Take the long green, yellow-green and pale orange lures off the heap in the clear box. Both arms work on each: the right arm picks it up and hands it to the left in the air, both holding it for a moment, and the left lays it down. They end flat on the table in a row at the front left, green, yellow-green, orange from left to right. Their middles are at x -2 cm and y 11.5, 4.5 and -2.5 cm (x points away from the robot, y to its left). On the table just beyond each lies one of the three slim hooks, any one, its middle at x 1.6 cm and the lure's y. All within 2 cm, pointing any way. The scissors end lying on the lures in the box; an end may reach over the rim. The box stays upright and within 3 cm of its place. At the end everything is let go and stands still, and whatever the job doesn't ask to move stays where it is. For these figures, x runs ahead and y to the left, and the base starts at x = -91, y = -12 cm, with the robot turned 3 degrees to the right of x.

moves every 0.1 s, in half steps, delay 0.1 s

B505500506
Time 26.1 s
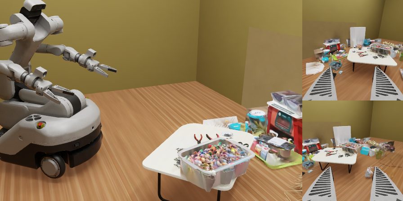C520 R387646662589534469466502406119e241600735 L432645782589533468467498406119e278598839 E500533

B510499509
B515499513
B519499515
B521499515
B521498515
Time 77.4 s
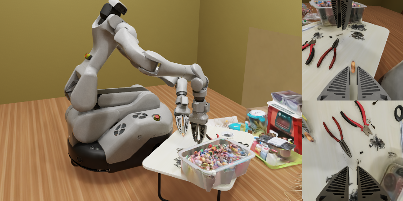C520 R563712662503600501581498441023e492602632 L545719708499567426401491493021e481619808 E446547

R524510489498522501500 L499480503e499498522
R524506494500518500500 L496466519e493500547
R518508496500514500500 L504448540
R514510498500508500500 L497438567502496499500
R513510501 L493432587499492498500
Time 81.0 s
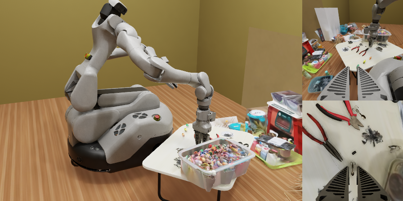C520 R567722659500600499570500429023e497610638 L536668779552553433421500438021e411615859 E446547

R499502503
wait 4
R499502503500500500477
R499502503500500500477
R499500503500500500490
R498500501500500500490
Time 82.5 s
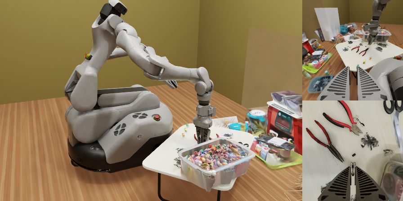C520 R569714662503600499574497433011e497606637 L536668779552553433421500438021e411615859 E446547

R457486576495448498490
R467494587496444495490
R469498588496444495490
R477498587495444494490
R492494589498446490490e521500508
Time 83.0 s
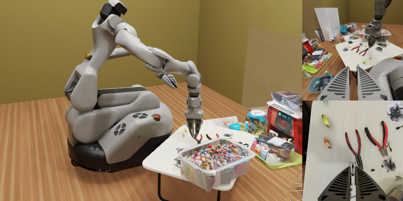C520 R558712681506600498596494472011e499599634 L536668779552553433421500438021e411615859 E446547

R503492591500450489490e514520511
R490500594501454493490
R507504580502460490490
R513514564503466492490
R507526541503476497490
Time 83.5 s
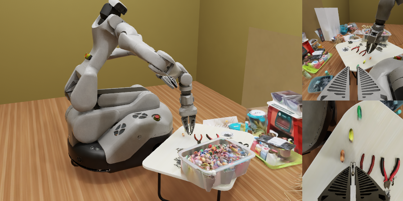C520 R554716698513599498598487514011e502602637 L536668779552553433421500438021e411615859 E446547

R507530525503482497490e481532506
R502524510501492497490e477530503
R481524502
R491510500
R495504498
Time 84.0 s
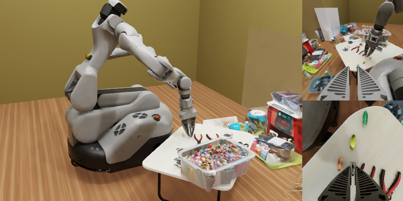C520 R556721703516599501596484524011e500608638 L536668779552553433421500438021e411615859 E446547

R495504498
R496502500
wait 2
R497502499501498502514
R497502499501498502511
R502498499500500500509
hold
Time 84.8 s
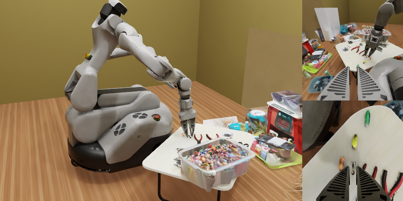C520 R555722703515599501596485525020e500607638 L536668779552553433421500438021e411615859 E446547

hold
hold
R506474499
R511450500
R533452492496482500500
R553462487491464500500e517476499
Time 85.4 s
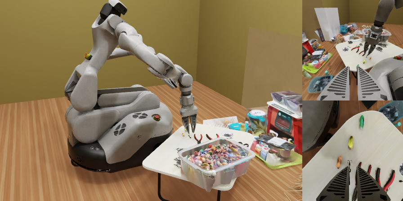C520 R557716703515599502595485526020e502604638 L536668779552553433421500438021e411615859 E446547

R581472490491454495500e513494505
R578492494492450497500
R576502494492448497500
R580498497492450497500
R578498498492452497500
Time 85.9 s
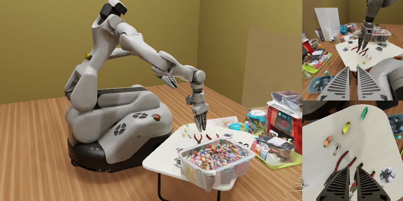C520 R575712700517599500576487564020e506603640 L536668779552553433421500438021e411615859 E446547

R577498501494452496500
R574498500492452497500
R574498500492454497500e533530544
R575498502494454496500
R571502501493452499500
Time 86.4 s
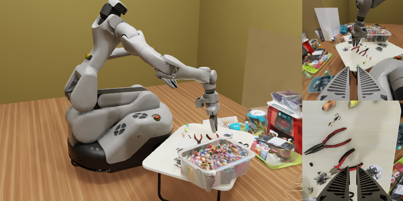C520 R595713698520598500538493592020e515610650 L536668779552553433421500438021e411615859 E446547

R573500502493450499500
R580496508494450496500
R569500508495456498500
R559502509496462500500
R541508508499480498500
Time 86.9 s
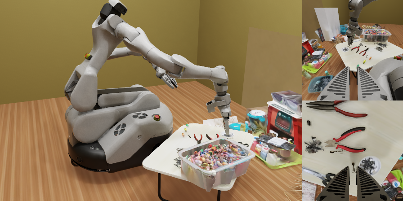C520 R611715696521598501501499600020e525612663 L536668779552553433421500438021e411615859 E446547

R525514511
R507514501
R501504502
hold
hold
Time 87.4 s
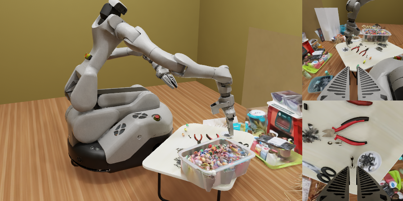C520 R616717698522598502496499600020e529612670 L536668779552553433421500438021e411615859 E446547

R497502497
R497502497
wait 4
R502508499498498501500
R502514499
R504516505
R505520502500498500500
R503516503
R504510505
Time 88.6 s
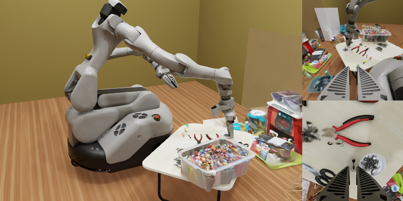C520 R616721697521598501494500600020e530613672 L536668779552553433421500438021e411615859 E446547

R503506503
R504504505
R503502503
R503502503
R503502503
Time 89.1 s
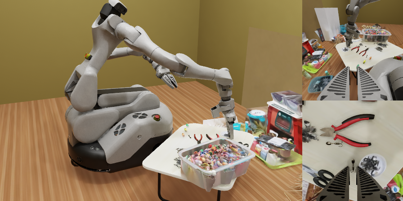C520 R616722697521598501493500600020e530613673 L536668779552553433421500438021e411615859 E446547

R503502503
R503502501
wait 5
R503502501502500499480
R503502501502500499480
R502502499499502498489
R502502499499500498489
R500502500500500500489
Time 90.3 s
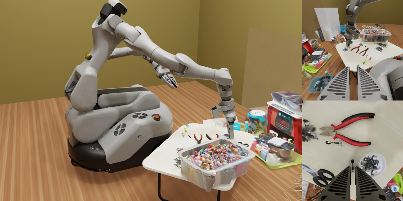C520 R617722697521598502493500600013e530613673 L536668779552553433421500438021e411615859 E446547

R500486500
R499472498
R488454512502504499490
R476448520502508499490
R458464523502522499490
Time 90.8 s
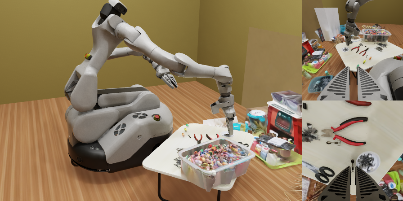C520 R615715700521598502495499600013e529612669 L536668779552553433421500438021e411615859 E446547

R447478528503536497490
R436496529503540497490
R432506530504540498490
R431508533504542500490
R431506537504542500490
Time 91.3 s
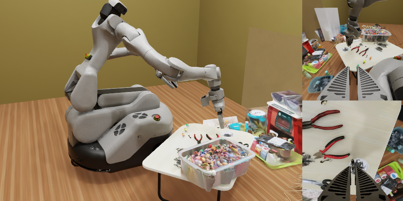C520 R603710708525597499527495596013e519615659 L536668779552553433421500438021e411615859 E446547

R432506539504540500490e477508484
R432506544506538499490e484504488
R449496534505536496490
R450498531504534498490
R444504532504532500490e520480500
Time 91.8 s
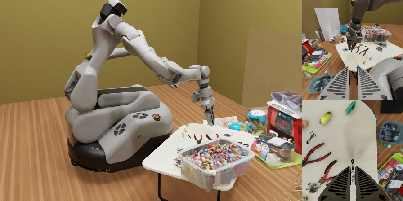C520 R588712718525597494558490581012e515618657 L536668779552553433421500438021e411615859 E446547

R465486535505534496490
R473482538506536493490
R467484543506534495490
R460490544507536497490
R459494547507538497490
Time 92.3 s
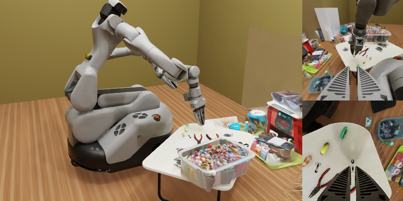C520 R575713725524596489579487560012e520616660 L536668779552553433421500438021e411615859 E446547

R460508544507536497490
R464516542507534497490
R469532525504524498490
R481538517502516499490e502514530
R487532506501508502490e505504515
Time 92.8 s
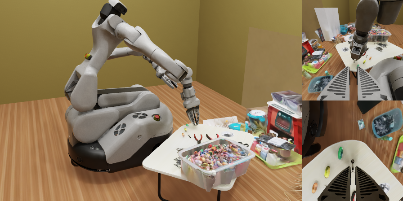C520 R567718732524596487592482536012e523620670 L536668779552553433421500438021e411615859 E446547

R500512504
R499504503
R495502504
R493502503
R492500501
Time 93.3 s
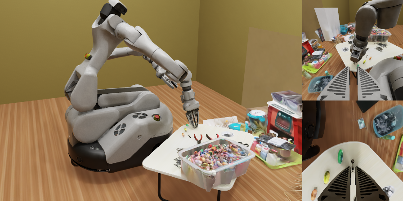C520 R567721733524596486592482534012e523621672 L536668779552553433421500438021e411615859 E446547

R492500501
R492500501
R494502501
R496500500
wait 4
R500500500500500500514
R500500500500500500510
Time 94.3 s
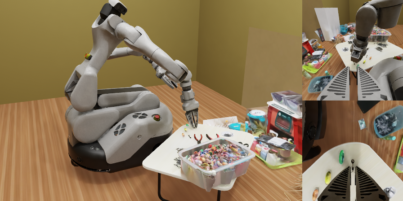C520 R566722733523596487592483534013e523620672 L536668779552553433421500438021e411615859 E446547

R500500500500500500508
hold
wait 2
R502478499
R503454497
R532444464504506500500
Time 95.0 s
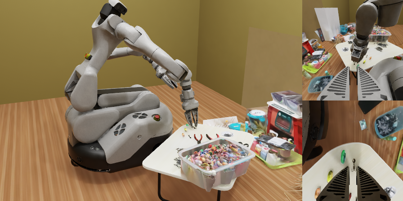C520 R565719733521597487593484534021e524619670 L536668779552553433421500438021e411615859 E446547

R556446434508514503500
R564474402508520508500e492448429
R561500387507520510500e488452433
R582500385508522508500
R572508382507524510500
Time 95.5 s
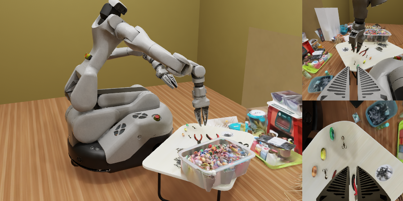C520 R578711715513599492597489520021e524609658 L536668779552553433421500438021e411615859 E446547

R568512382507524510500
R571510385509522511500
R563512400509518509500
R551512418505516506500
R536516453503510503500
